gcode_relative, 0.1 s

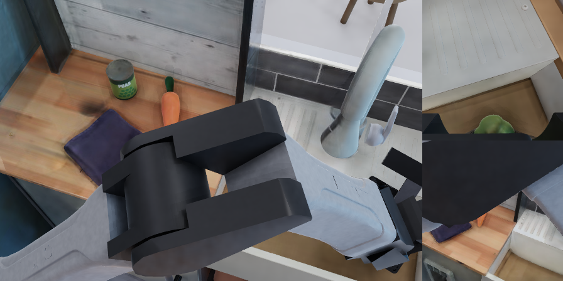R 289 -409 75, 57 -15 -81, -28 -96 -2, 43. Camera -10 -259 766, 49 17 -86, 32 -95 0

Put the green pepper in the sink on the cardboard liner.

G91 G1 X-0.1 Y0.0 Z0.4 A0.0 B-0.2 C0.0 S65.6
